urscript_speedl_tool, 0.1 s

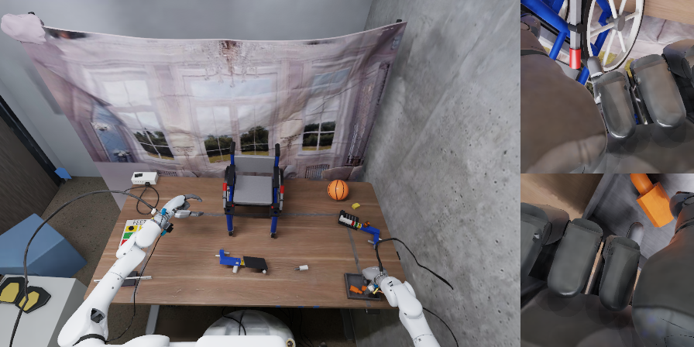R 521 1208 427, 19 96 -18, -25 -13 -96, 32, tips -55 -136 235, -52 -176 234, -25 -138 135, -4 -141 131, 14 -147 123. L -241 1003 696, 74 64 18, -23 0 97, 58, tips -67 130 222, -67 200 223, -30 148 123, -9 149 120, 11 155 112. Camera 1244, 3 74 67, 100 -3 0

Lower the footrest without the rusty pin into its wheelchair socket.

speedl(in_tool([-0.002, -0.004, 0.001, 0.00, 0.00, 0.00]), a=5) # right
rq_move(161) # right
set_thumb([0.000, 0.000, 0.000]) # right
set_index([0.000, 0.000, 0.000]) # right
set_middle([0.000, 0.000, 0.000]) # right
set_ring([0.000, 0.000, 0.000]) # right
set_little([0.000, 0.000, 0.000]) # right
speedl(in_tool([0.000, 0.000, 0.000, 0.00, 0.00, 0.00]), a=5) # left
rq_move(94) # left
set_thumb([0.000, 0.000, 0.000]) # left
set_index([0.000, 0.000, 0.000]) # left
set_middle([0.000, 0.000, 0.000]) # left
set_ring([0.000, 0.000, 0.000]) # left
set_little([0.000, 0.000, 0.000]) # left
